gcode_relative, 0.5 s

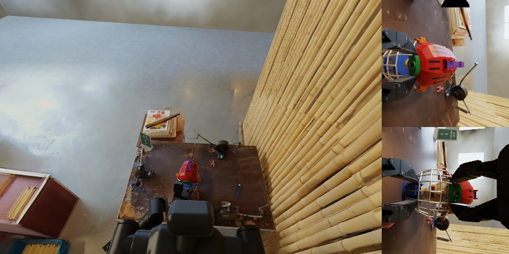R 356 31 63, 99 -10 -10, -10 -99 0, 45. L 385 27 162, 81 -15 -57, -18 -98 1, 52. Camera -99 -3 1261, 66 1 -75, 5 -100 2

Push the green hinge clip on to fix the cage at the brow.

T1 G91 G1 X10.1 Y-1.4 Z-4.1 A0.1 B0.0 C0.0 S42.8
T2 G91 G1 X-31.2 Y5.4 Z21.7 A0.0 B0.0 C0.0 S52.8
